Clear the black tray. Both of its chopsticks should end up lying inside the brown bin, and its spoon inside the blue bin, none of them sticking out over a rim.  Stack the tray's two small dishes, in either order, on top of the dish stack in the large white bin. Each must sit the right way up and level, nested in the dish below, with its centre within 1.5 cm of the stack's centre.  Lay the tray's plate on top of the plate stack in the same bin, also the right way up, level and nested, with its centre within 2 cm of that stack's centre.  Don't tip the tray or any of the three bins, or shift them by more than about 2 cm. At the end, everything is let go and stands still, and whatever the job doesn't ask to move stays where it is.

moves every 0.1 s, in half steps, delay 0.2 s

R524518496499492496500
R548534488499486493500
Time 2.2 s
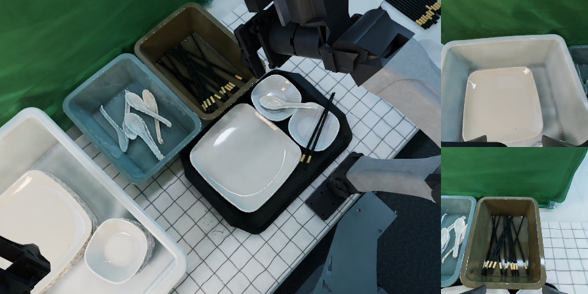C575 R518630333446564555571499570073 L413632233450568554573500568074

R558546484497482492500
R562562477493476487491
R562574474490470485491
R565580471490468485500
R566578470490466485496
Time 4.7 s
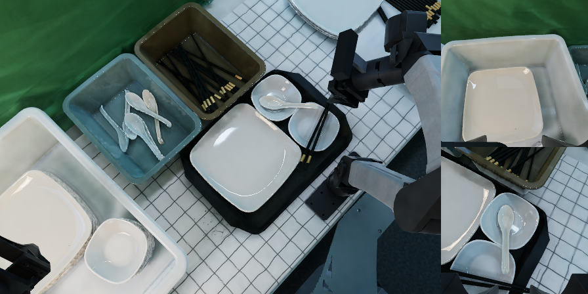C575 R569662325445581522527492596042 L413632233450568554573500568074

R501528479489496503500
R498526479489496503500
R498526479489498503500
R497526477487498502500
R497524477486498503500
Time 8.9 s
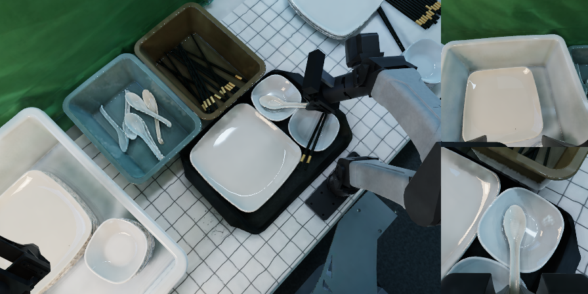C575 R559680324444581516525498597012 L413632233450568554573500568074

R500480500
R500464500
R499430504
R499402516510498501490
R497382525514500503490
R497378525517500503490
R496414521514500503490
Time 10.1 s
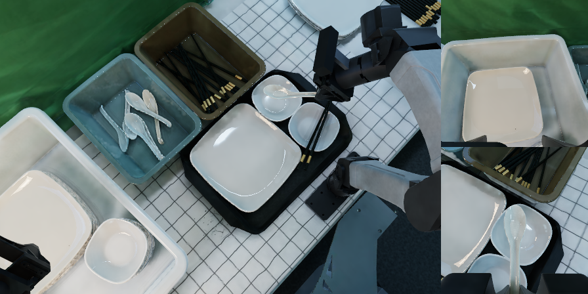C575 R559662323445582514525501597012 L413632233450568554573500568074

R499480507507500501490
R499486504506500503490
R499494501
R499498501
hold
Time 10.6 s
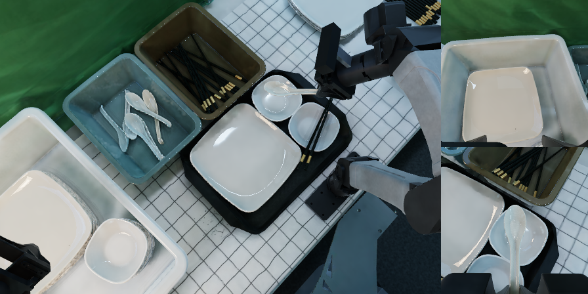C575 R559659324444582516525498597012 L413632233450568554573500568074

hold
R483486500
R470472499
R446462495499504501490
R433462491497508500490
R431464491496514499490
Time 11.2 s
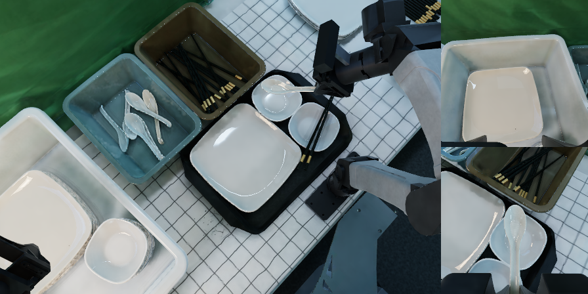C575 R555655324443580516522496597012 L413632233450568554573500568074

R431470493494518497490
R428478493494520497490
R428486493493522496490
R428498496490522496490
R425506499490524493490
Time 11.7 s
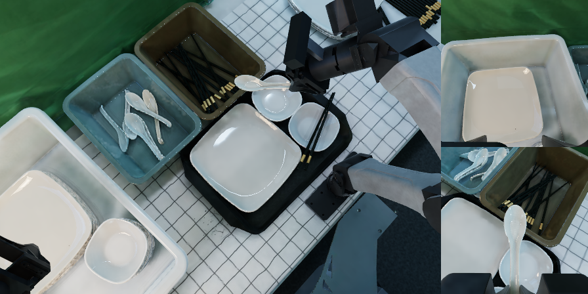C575 R539648322441579517521495598012 L413632233450568554573500568074

R425508499490524493490
R425508499493522493490
R422508502494522494490
R422510502497522494490
R421512503497522494490
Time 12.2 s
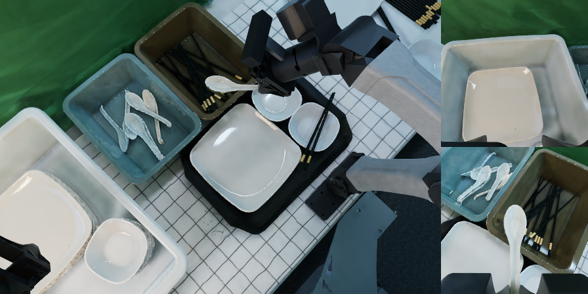C575 R520646320442580517526498596012 L413632233450568554573500568074

R421512503497520494490
R419512505499520496490
R418516503499520496490
R417522502499518496490
R417524502499518496490
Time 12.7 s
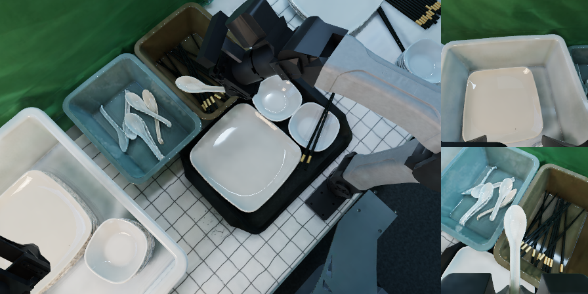C575 R502647318443580519531499595012 L413632233450568554573500568074

R418530501499518496490
R417534502500518497490
R417536502500516497490
R418542501499516496490
R419546499499516496490
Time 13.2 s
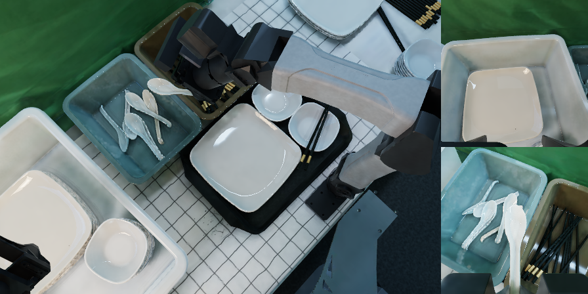C575 R486650318444580521536500593012 L413632233450568554573500568074

R419548499500514497490
R421554498501514496490
R422558499501514496490
R424560498501514496490
R424562498501514496490
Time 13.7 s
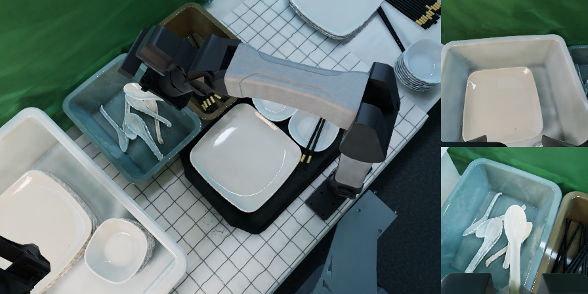C575 R470656317446581523539500592012 L413632233450568554573500568074

R424560498500514497490
R429558498500512497490
R449548498500510497490
R466552500501510496490
R477554500503508497490
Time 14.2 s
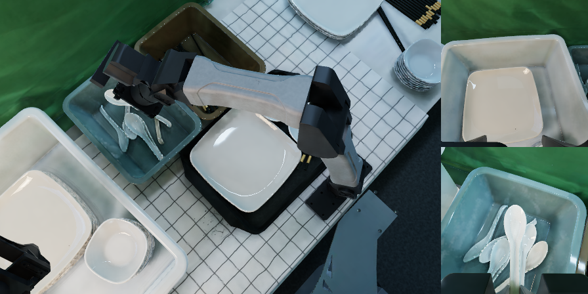C575 R455665316447581525543501590012 L413632233450568554573500568074

R480556500503508497490
R487558496500506494490
R494564494500506492490
R496564496500506492490
R497562494499506490490
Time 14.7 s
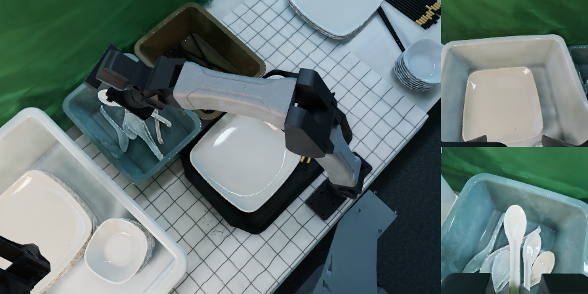C575 R450668316446580526545501589012 L413632233450568554573500568074

R501564493499506490490
R500564494499506490490
R501560493499504490490
R507558493500504489490
R507554493500504489490
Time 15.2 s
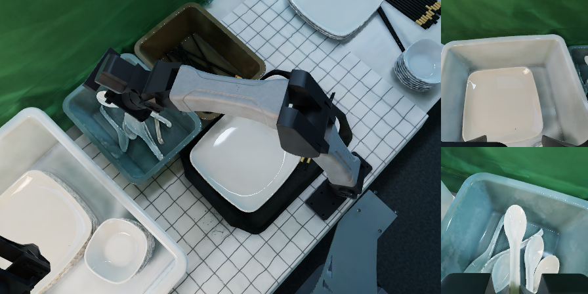C575 R448671316445579527545501589012 L413632233450568554573500568074

R507550493501504490490
R507550493499504490490
R507552493499504490490
R510552493499504490490
R510548493499504490490
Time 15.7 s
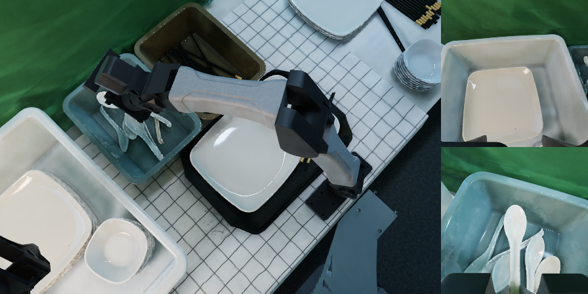C575 R448672316445579527546501589012 L413632233450568554573500568074

R508534494500502492490
R503514500
hold
hold
hold
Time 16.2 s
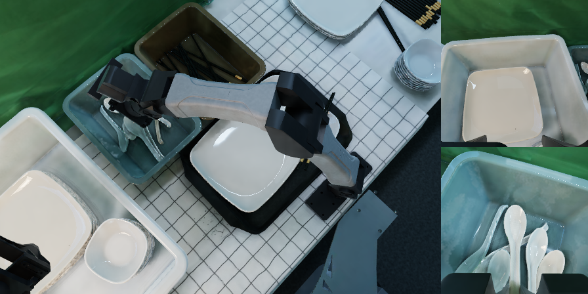C575 R449678315450582528547499588012 L413632233450568554573500568074

hold
hold
R500498500500500500514
R500498500500500500514
R500496500500500500514
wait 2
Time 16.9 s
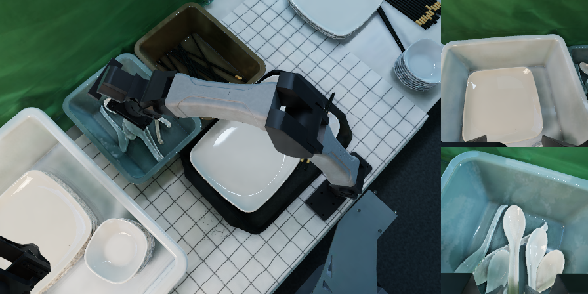C575 R449678316450582528547499588027 L413632233450568554573500568074

hold
hold
hold
hold
hold
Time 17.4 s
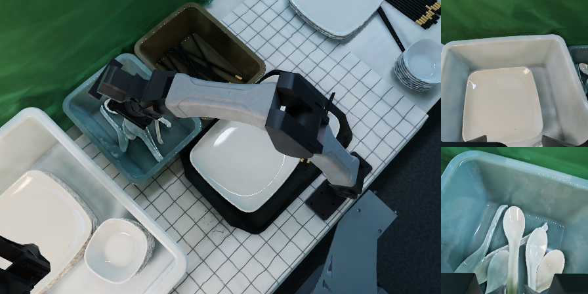C575 R449679315450582528547499588026 L413632233450568554573500568074

R497496500
R497496500
R497496500
R497496500
R497496500
R497496500
R497496500
R497496500
R497496500
R499496501
R508476497
R518456490
R535432487500504503500
R547404484500510508500
R564396487500520511500
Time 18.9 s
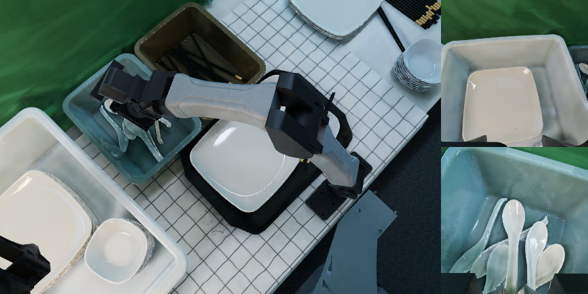C575 R452679314454585526547498588026 L413632233450568554573500568074

R578410490499528507500
R585436491497532503500
R589460492494536500500
R592468492494538500500
R596472494494540500500
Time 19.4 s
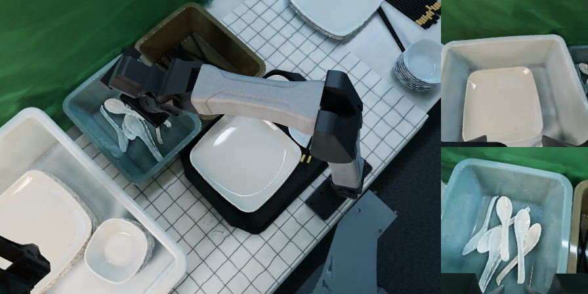C575 R463663312454583532558500582026 L413632233450568554573500568074

R598472498494542503500
R589476501494540503500
R591488499496540501500
R593500499496542501500
R600508501494544500500
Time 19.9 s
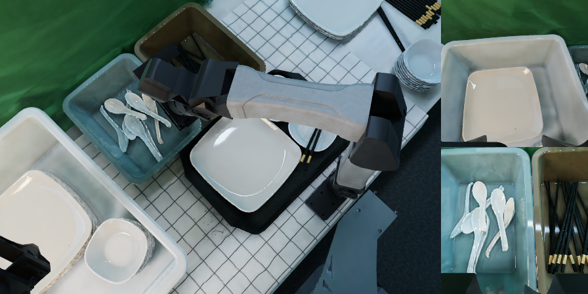C575 R480658308463585537574502567026 L413632233450568554573500568074

R602508502494546500500
R602508505496546501500
R600510504496546501500
R600512504496546501506
R602514502494546503506
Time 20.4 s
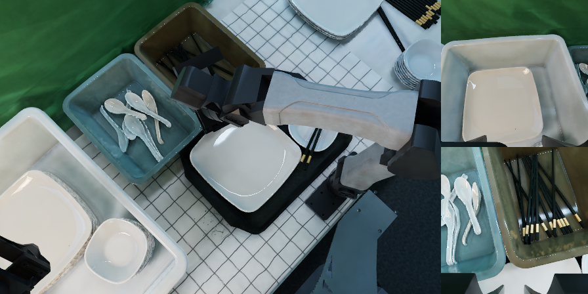C575 R497660306475587542588503547026 L413632233450568554573500568074

R600516501494546503505
R599518499494546500500
R598518498494544500500
R598520498494544500500
R599520496496544501505
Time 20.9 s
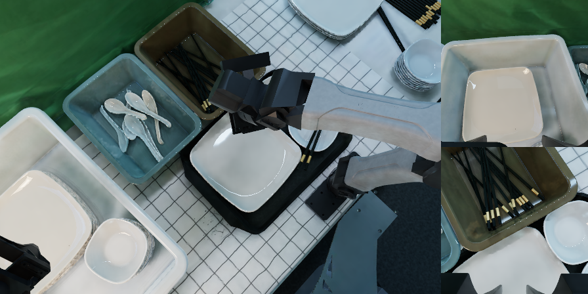C575 R516661305487589544597503522031 L413632233450568554573500568074

R598520498496544501505
R598522495494544500505
R598522495494544500500
R596524494496542499500
R596524491496542499500
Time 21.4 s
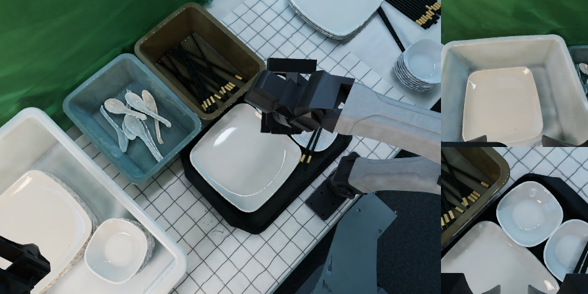C575 R534664304500591542600503496036 L413632233450568554573500568074

R590524491496538499500
R579524491496534499500
R565522491496528499500
R545520491496518499500
R540520491496514499506
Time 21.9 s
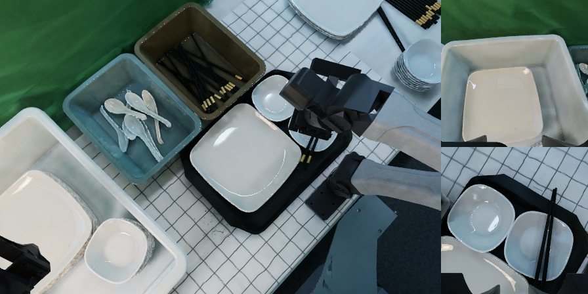C575 R552666303511592539595502469037 L413632233450568554573500568074

R538520490494514497506
R538522487493512499500
R532520487493510499500
R531520486493508499500
R528520486493506499500
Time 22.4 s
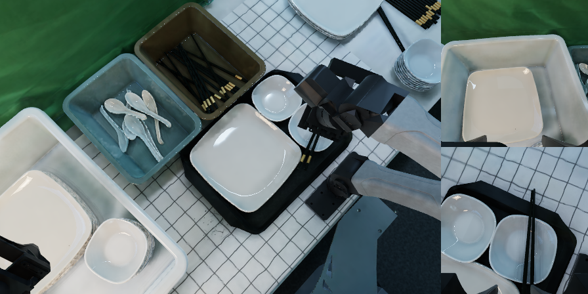C575 R558666303514592538591502460043 L413632233450568554573500568074

R528520483493504499500
R528520483493504499500
R521518484491502497500
R515518484491500497500
R510518484492500500500
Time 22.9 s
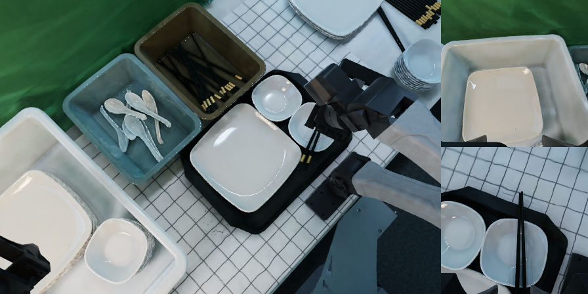C575 R561667303516591537590502456043 L413632233450568554573500568074

R508518486492500500500
R508518486492500500500
R508518486493498499500
R506514489
R501508493
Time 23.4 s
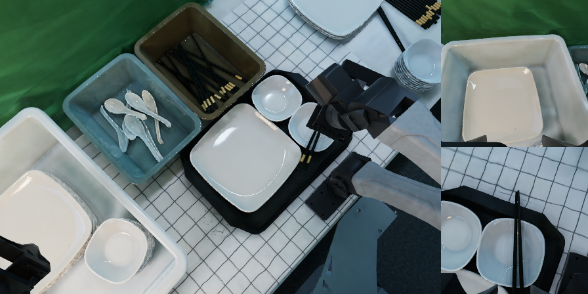C575 R562668302517592535589500455043 L413632233450568554573500568074

R500502497
hold
hold
hold
R504512507
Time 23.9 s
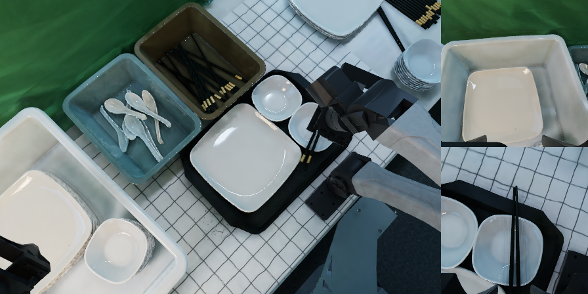C575 R563669301517593534590500456043 L413632233450568554573500568074

R507522513
R510538518
R510544518
R507534510497496497500
R506530508496496496500
R503530511
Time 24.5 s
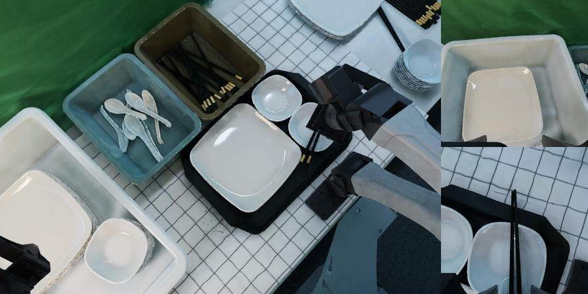C575 R564675304517592534589501454043 L413632233450568554573500568074

R504530510
R506526506
R503518506
R503516506
R501516507
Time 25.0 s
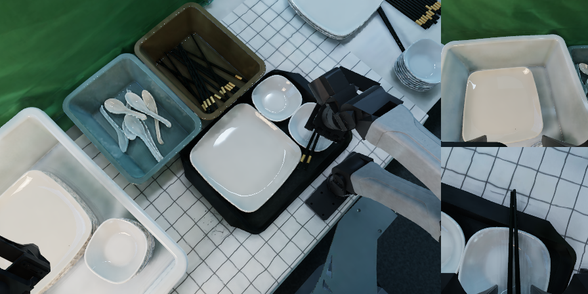C575 R565681306518593534589499455043 L413632233450568554573500568074

R501518507
R503518506
R501514504
R500508503
R500504503
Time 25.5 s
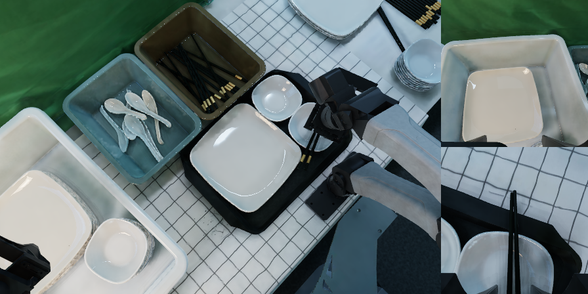C575 R566684307518593533589499455043 L413632233450568554573500568074

R500504503
R500504503
hold
hold
hold
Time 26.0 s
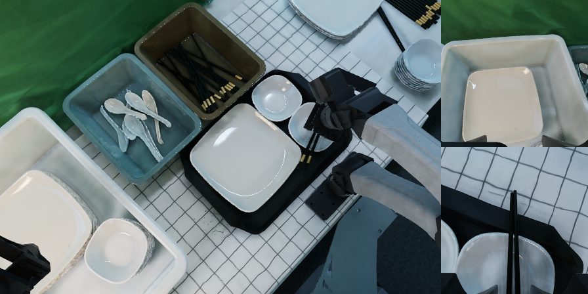C575 R566685307518593533590499455043 L413632233450568554573500568074

R499500501500500500460
R500500500500500500460
R500500500500500500473
R500498500500500500491
R500498500500500500491
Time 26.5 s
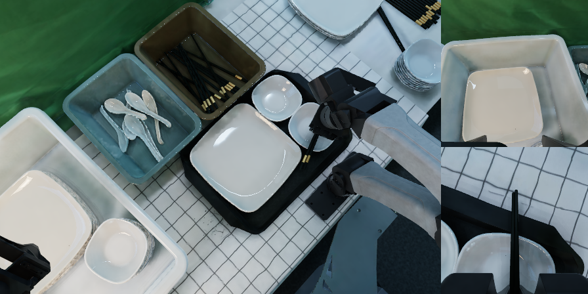C575 R566685307518593533590499456010 L413632233450568554573500568074

R500498500500500500491
R500482500
R500464500
R499432501
R492404514510500504491
R487398524513500507491
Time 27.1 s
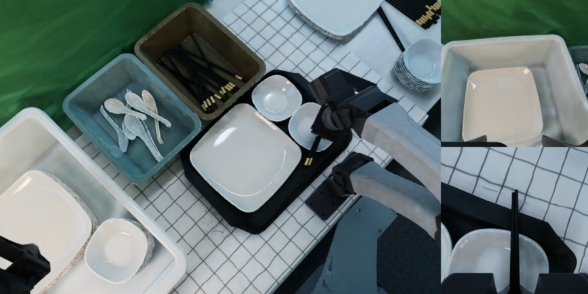C575 R567683305520594529589495456010 L413632233450568554573500568074

R487410521513500507491
R490442516510500504491
R493466513507500504491
R496478510506500503491
R494480509
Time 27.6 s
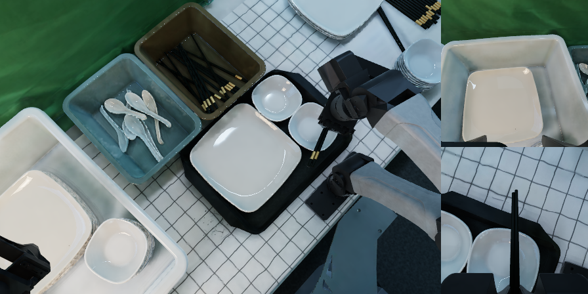C575 R566670306519593531590497456010 L413632233450568554573500568074

R494480509506500503491
R493480510506500503491
R494484509
R499492504
hold
hold
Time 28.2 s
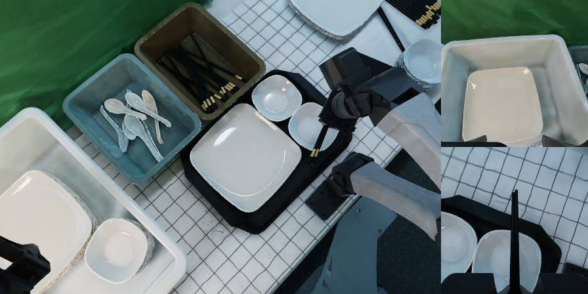C575 R566667307518593533590499456010 L413632233450568554573500568074

hold
R482494510500494500491 L516502504499504504500
R466490520500488500491 L530504507496508507500
R444486531500480500491 L555510510493516513492
R431484539500476500491 L571518508492518517492
R424482543501474501491 L575524507489520520500
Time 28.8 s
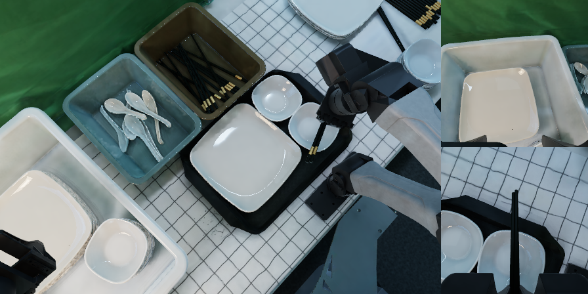C575 R563666309517593533591498459010 L417631235451567557576501565071

R424484543501474501491 L572526507486518523496
R422484542500472500491 L569526504485518524494
R424486540500470500491 L566528504485516524500
R421486540500468500491 L565526502486514526496
R422486539499468499491 L564526504486514526494
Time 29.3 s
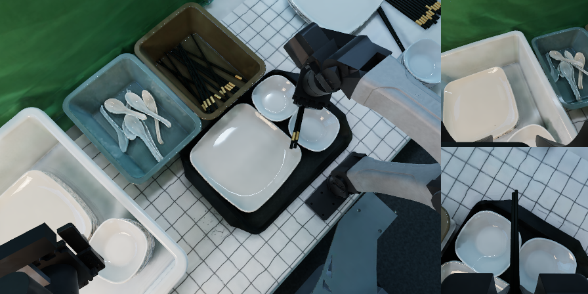C575 R548662318511593536597499475010 L435633240455563563586513549058

R421486537499468499491 L564524504486514526500
R420488539499466499491 L564524504487514527496
R420488539500466500491 L564524504487514527495
R420490539499466499491 L561524504489512526500
R421492537499466499491 L561526507489512526496
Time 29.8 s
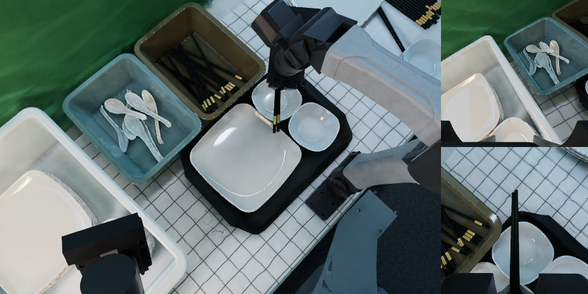C575 R532657328503592538600499495010 L455636244459561568591530528045

R420494536499464499491 L562532511486512526495
R422496533497464497491 L564538512485512527500
R420498533496464496491 L564536512486514528496
R420502533496464496491 L567530512487514527494
R420504533496464496491 L565526514490514527500
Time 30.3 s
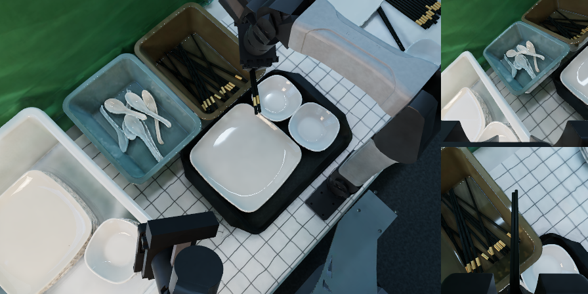C575 R517653337495592540599500512010 L471639247461558571589543513040

R422508530496464496491 L568520517490516527496
R424512529497464497491 L571512519492516526495
R425516527497464497491 L574502522495518525500
R428534527496466496491 L575500524496518524500
R428552527496466496491 L575502524495520525500
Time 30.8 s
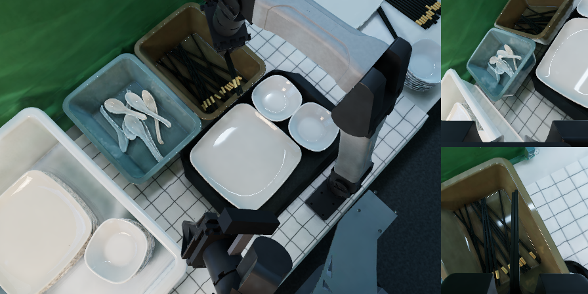C575 R501651347487592538595500533010 L489645250464558573581558493030

R432564523494468494491 L572502524493520527500
R451584513494474494491 L567512521492520526500
R465594504496482496491 L564522518493518524500
R480602494494486494491 L560530519493518524500
R496618484491490489491 L558544521496518521500
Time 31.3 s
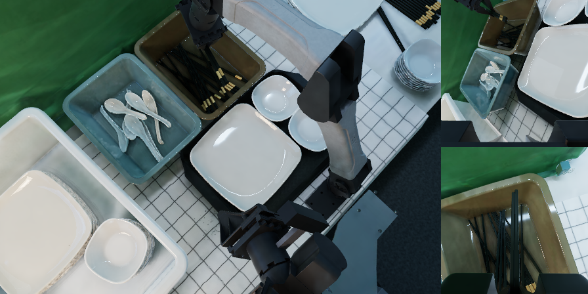C575 R490658354481591537589500545010 L504647253468557575572567480030

R498624482490492490491 L555554521494516520500
R501624479490494490491 L550562515493516521500
R504612479490494490491 L544574512493514521500
R506600477491494492491 L543578511493514521500
R506594477491494492491 L535584507492514523500
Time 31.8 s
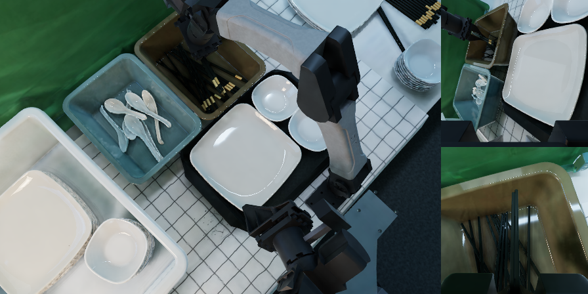C575 R487675356479591537588500548010 L518657257472556578562572470030

R508574477491496492491 L531594503490514524500
R507558479493496490491 L530596501489514526500
R506546480491496492491 L524594498489512526500
R503544480493496493491 L511574497492510523500
R503544480493496493491 L508560497493508518500
